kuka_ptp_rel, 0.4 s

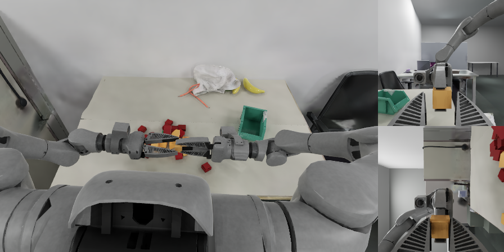R joints -6 -62 -125 -92 126 -34 59, 381 -7 203, 1 100 0, 0 0 -100, 31. L joints 14 60 129 -87 -78 -57 -54, 381 15 203, -1 -100 2, -100 1 0, 51. Camera -86 -37 821, 67 0 -74, 4 -100 3

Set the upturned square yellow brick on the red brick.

R: PTP_REL {A1 9.82, A2 -3.97, A3 -0.30, A4 -4.69, A5 -1.86, A6 -6.54, A7 -13.10}
R: GRIP(0.0)
L: PTP_REL {A1 -13.53, A2 5.72, A3 3.31, A4 -6.33, A5 11.87, A6 12.80, A7 4.68}
L: GRIP(51.6)
